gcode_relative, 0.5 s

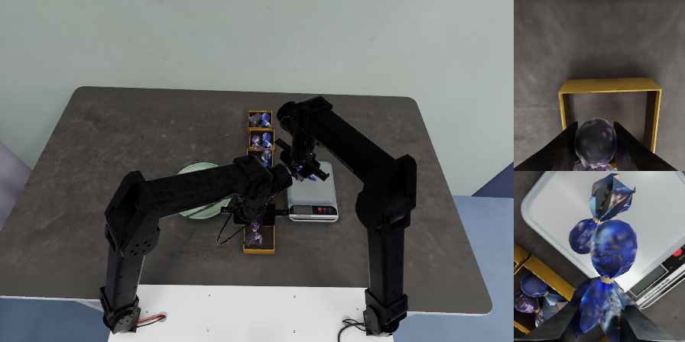R 360 -122 112, -2 -1 -100, -72 -69 2, 22. L 230 -5 63, 0 -1 -100, -5 -100 1, 27. Camera -105 -11 827, 55 0 -83, 1 -100 0

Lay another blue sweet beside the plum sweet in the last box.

T1 G91 G1 X-1.3 Y-0.6 Z0.0 A-0.3 B0.5 C-0.3 S1.9
T2 G91 G1 X0.0 Y0.4 Z-23.0 A-0.1 B0.0 C0.0 S16.5
